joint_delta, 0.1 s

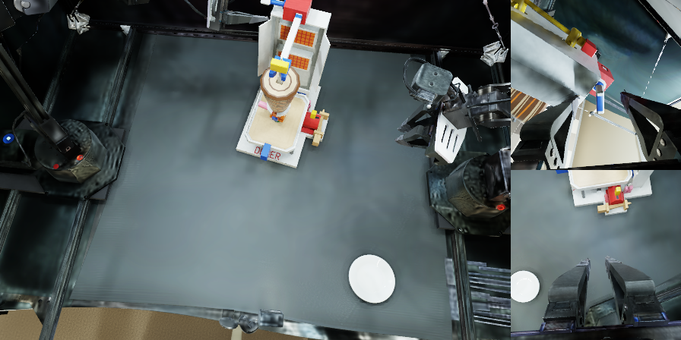R joints 0 -46 45 -12 60 24, 33 -234 211, 18 50 -85, 94 -33 0, 19. L joints 56 9 19 -101 68 -8, 253 46 297, -20 -98 0, 60 -13 79, 53. Camera -305 21 802, 38 2 -93, 9 -100 1

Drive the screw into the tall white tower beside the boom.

R500500500500500500501 L501497505499500508501
